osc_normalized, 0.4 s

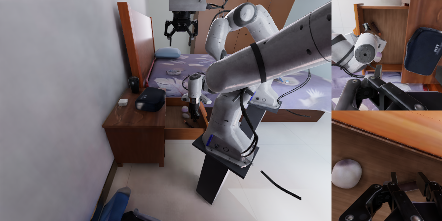R 267 94 -111, -4 -10 -99, -89 45 -1, 40. L 311 253 401, 12 -12 -99, 71 70 0, 89. Camera -135 791 484, 59 -58 -55, -70 -71 0

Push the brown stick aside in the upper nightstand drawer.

[0.066, 0.205, -0.127, 0.175, -0.071, -0.012, 0.09, 0.000, 0.000, 0.000, 0.000, 0.000, 0.000, -1.00]
